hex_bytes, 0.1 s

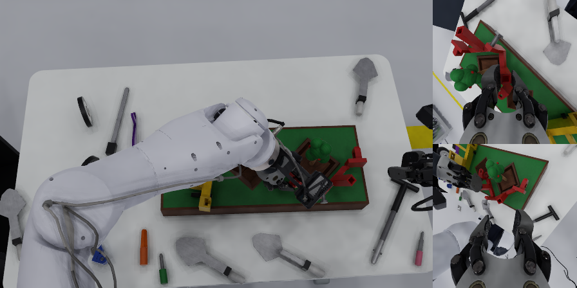R 351 778 281, -57 76 31, 80 44 40, 45. L 168 881 288, 56 82 -14, -67 35 -65, 20. Camera 1019, 0 92 39, 100 0 0

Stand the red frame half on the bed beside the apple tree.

80080080080080080096D7F97FD82580080E7FBFFF
